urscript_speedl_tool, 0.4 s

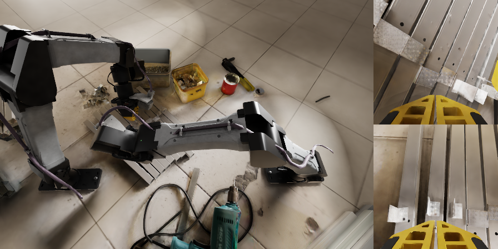R -232 491 200, -57 69 45, 61 -1 79, 0. L -212 500 292, 8 81 -58, -19 -56 -81, 0. Camera 559, 1 88 47, 100 -1 0

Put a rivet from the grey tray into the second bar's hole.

speedl(in_tool([-0.001, -0.001, 0.002, 0.00, 0.00, 0.00]), a=5) # right
rq_move(255) # right
speedl(in_tool([0.000, 0.000, 0.000, 0.00, 0.00, 0.00]), a=5) # left
rq_move(255) # left
